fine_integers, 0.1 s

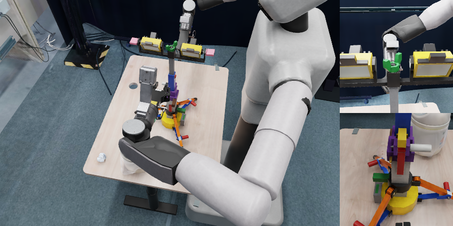R 353 -263 251, 1 87 -50, 100 -1 0, 0. L 362 91 440, -5 -96 -26, -100 5 1, 27. Camera 214 696 1121, 11 -59 -80, -98 -19 0
35269,-26348,25101,-15878,-15741,-9206,0,36237,9111,44023,13684,-14228,10351,2688

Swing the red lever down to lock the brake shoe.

35149,-26352,25023,-15861,-15751,-9183,0,36411,9841,44399,13666,-14222,10418,2712
